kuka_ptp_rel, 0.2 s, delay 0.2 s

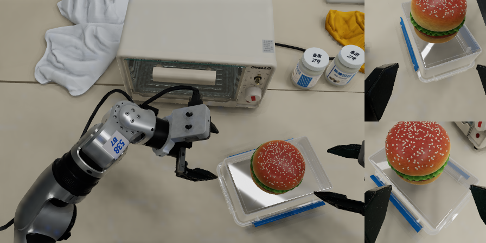R joints -25 -91 24 22 64 -2 76, 268 -256 126, 33 74 -58, 90 -43 -3, 81. L joints -74 32 -36 5 -28 49 -59, 298 -60 128, -5 -82 -56, -100 4 3, 81. Camera 92 -13 654, 45 1 -89, 3 -100 0

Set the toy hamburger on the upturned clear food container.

R: PTP_REL {A1 2.75, A2 -1.39, A3 -0.61, A4 -0.02, A5 3.10, A6 -0.89, A7 -0.86}
R: GRIP(81.0)
L: PTP_REL {A1 4.61, A2 3.30, A3 4.29, A4 -4.07, A5 -1.77, A6 0.24, A7 1.01}
